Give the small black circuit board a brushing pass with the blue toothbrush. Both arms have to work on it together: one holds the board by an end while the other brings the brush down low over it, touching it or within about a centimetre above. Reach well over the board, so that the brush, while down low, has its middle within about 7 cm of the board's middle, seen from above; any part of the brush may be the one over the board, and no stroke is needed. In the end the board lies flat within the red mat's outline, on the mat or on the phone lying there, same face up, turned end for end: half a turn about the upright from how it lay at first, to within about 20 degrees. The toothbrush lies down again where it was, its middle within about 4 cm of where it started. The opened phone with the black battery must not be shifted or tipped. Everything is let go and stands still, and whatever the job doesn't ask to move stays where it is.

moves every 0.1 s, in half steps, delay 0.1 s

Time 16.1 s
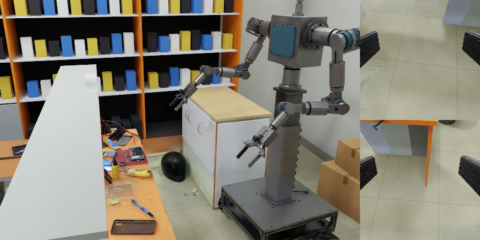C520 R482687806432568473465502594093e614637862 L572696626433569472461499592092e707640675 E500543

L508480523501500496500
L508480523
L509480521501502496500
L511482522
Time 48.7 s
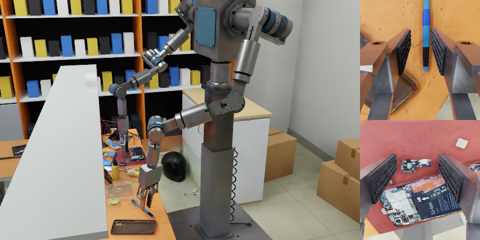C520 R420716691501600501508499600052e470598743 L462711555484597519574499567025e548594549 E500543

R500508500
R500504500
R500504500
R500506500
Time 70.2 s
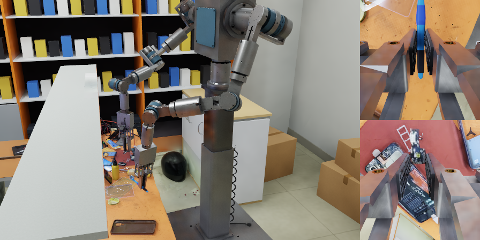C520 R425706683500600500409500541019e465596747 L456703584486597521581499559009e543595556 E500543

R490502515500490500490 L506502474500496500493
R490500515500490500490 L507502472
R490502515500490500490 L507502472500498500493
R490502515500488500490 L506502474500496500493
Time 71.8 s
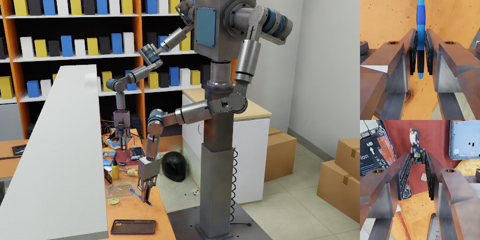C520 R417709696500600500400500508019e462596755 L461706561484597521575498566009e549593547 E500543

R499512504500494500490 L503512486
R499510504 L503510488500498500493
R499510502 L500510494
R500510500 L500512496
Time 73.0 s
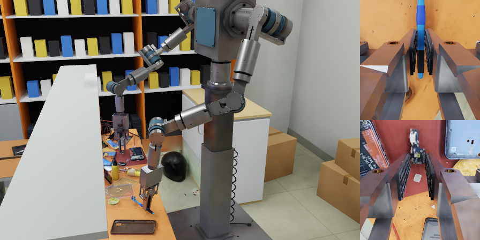C520 R416714698500600500400500506019e464596752 L463713557484597520574498567009e548593548 E500543

R501504498 L500504500
R501504498 L500504500
R500504500 L500506500
R500504500 L499506502
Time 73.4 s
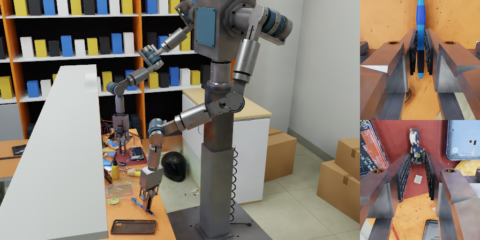C520 R416715698500600500400500506019e464596752 L463714557484597520574498567009e547593549 E500543

R501504498 L499506502
R501504498 L500506500
R500504500 L500506500
R501504498 L498504499
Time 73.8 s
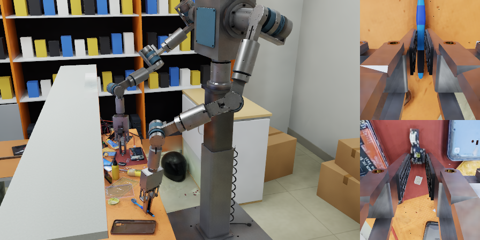C520 R416716698500600500400500506019e464596751 L463716557484597520574498567009e546593549 E500543

R501504498 L497504501
hold
hold
hold
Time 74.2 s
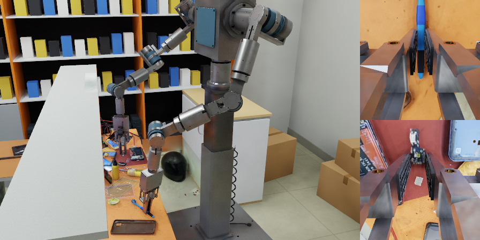C520 R416717698500600500400500506019e464596751 L463717557484597520574498567009e545593550 E500543

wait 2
R498500499500498500514 L500500500500500500514
R500500500500498500511 L500500500500500500511
R501498498499500502508 L500500500500500500509
hold
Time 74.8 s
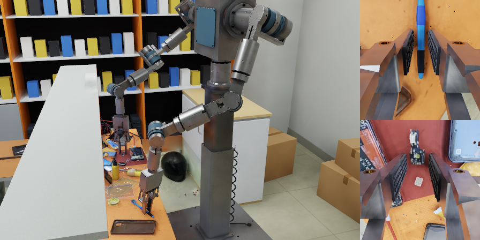C520 R416717698500600500400500505027e464596750 L463717557484597520574498567018e545593550 E500543

hold
hold
R500488500 L500488500
R500476500 L503476499
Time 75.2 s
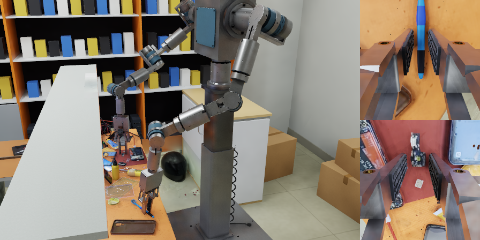C520 R416716697500600499400500505027e464596751 L463716558484597521574498567018e546593550 E500543

R500472500 L503472499
R499472502 L501472498
R499472502500500500533 L501474498500500500540
R500472500500500500533 L502474501500500500540
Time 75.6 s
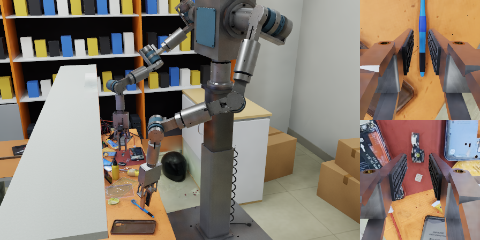C520 R416711697500600499400500505033e463596755 L461710558483596521574498567024e548593547 E500543

R500474500500500500521 L502472501500500500530
R497472501500500500505 L503474499498500499511
R499472502 L501474498
R500472500 L500472500
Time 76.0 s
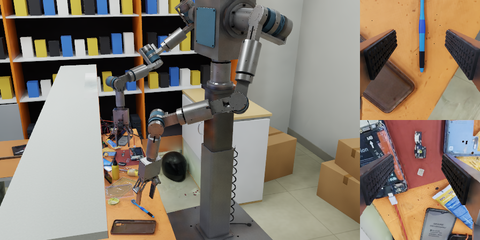C520 R417706698500600500400500504059e462596757 L461704558483596520574499567059e550592545 E500543

R500484500 L501486498
R499496502
hold
hold
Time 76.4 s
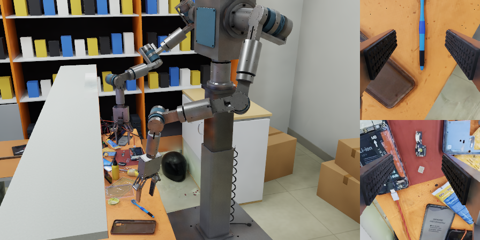C520 R417703698500600500400500504059e462596758 L461701558483596520574499567059e551592544 E500543

hold
hold
hold
hold
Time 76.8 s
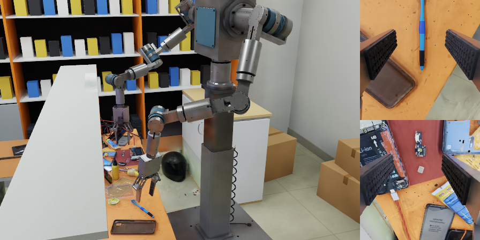C520 R417703698500600500400500504059e462596758 L461701558483596520574499567059e551592544 E500543

hold
hold
hold
hold
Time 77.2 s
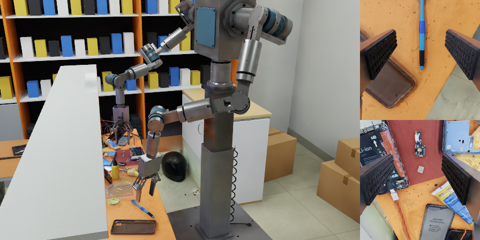C520 R417703698500600500400500505059e462596758 L461701558483596520574499567059e551592544 E500543

hold
hold
hold
hold
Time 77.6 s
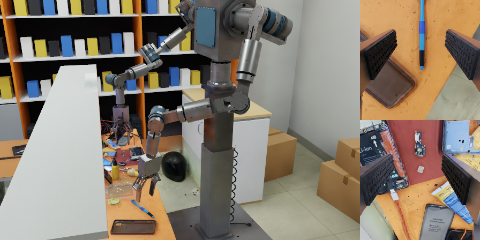C520 R417703698500600500400500505059e462596758 L461701558483596520574499567059e551592544 E500543

done
